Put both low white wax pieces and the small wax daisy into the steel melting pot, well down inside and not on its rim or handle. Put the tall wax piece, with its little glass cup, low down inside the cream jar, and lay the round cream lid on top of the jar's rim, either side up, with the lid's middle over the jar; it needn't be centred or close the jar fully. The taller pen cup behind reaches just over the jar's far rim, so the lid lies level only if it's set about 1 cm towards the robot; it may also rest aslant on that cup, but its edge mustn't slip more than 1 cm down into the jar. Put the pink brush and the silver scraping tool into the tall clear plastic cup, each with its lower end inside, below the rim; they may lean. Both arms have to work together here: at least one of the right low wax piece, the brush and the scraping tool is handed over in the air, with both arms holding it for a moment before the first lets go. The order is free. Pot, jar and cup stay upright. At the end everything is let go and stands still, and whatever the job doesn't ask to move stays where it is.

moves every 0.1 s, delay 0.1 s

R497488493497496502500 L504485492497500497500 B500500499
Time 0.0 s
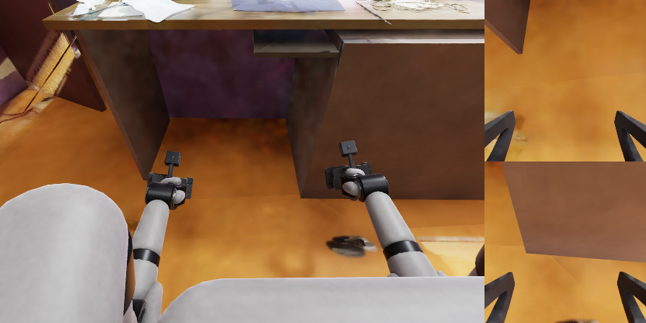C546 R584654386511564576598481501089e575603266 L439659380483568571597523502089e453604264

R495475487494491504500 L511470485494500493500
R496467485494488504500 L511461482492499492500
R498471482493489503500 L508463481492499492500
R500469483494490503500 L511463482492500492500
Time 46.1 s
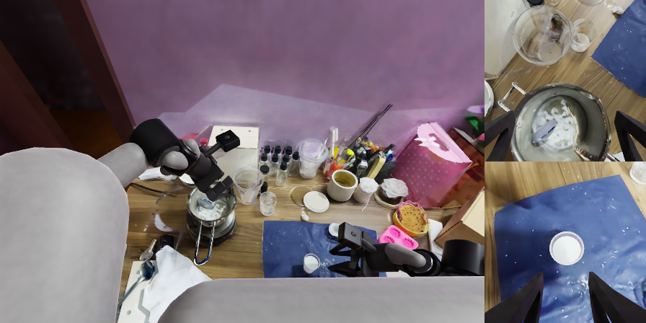C546 R552650309435572524534499594047e620549254 L485622348542586528556500417089e418571268

R484514505500500501513
R484512502
R490512504
R490511503
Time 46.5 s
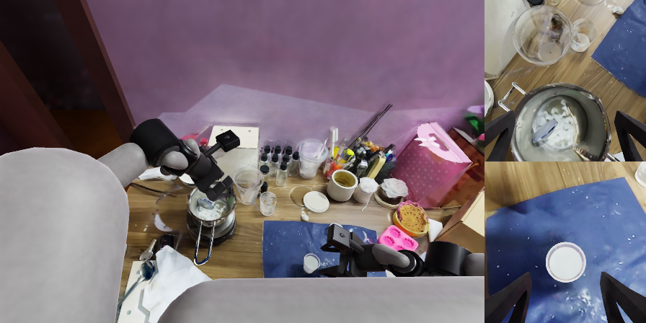C546 R547655311434572524533499594059e619556255 L485622348542586528556500417089e418571268

R492506501
R494505501
R495506502
R494507502
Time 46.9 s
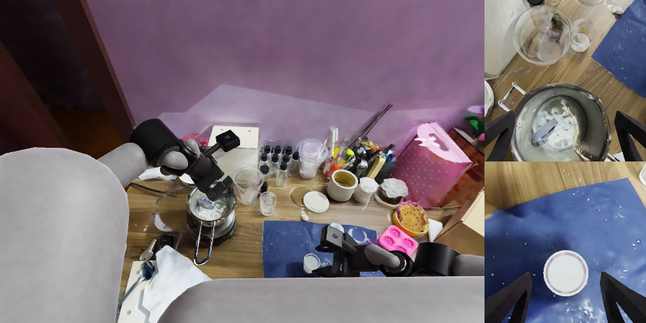C546 R545658312434571524533499594059e618560255 L485622348542586528556500417089e418571268

R494507501
R494506502
R495506501
R496503501
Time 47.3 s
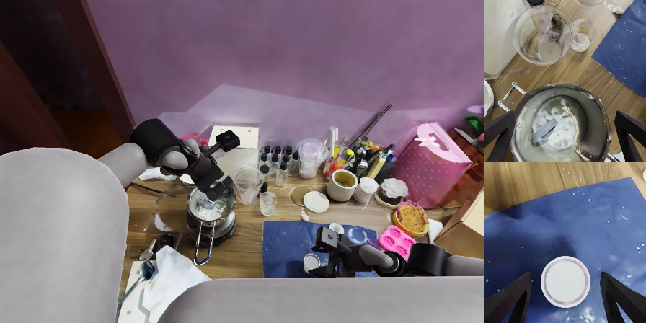C546 R543660312434571524533499594059e617562255 L485622348542586528556500417089e418571268

R498502500
hold
hold
R500501500500500499460
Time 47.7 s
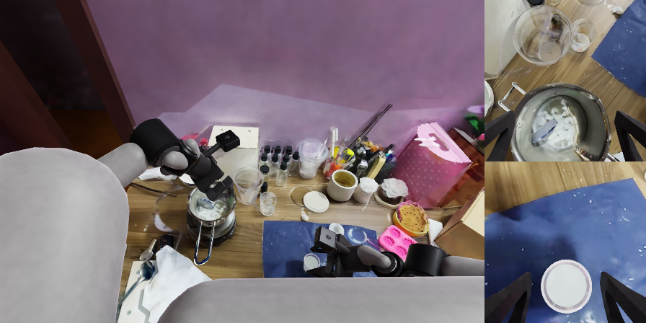C546 R542660312434571524533499594059e617563255 L485622348542586528556500417089e418571268

R500500500500500500460
R499500500500500500460
R499500500500501500460
R500499500500501500460
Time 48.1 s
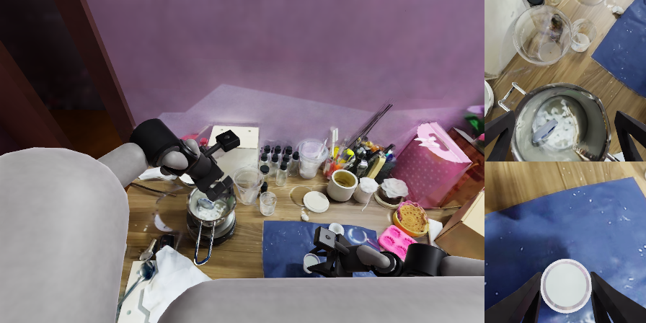C546 R542660312434572524533499594041e617563255 L485622348542586528556500417089e418571268

R500500499499500500460
hold
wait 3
R500493500 L500499500500500500475
R500486499 L500499500500500500475
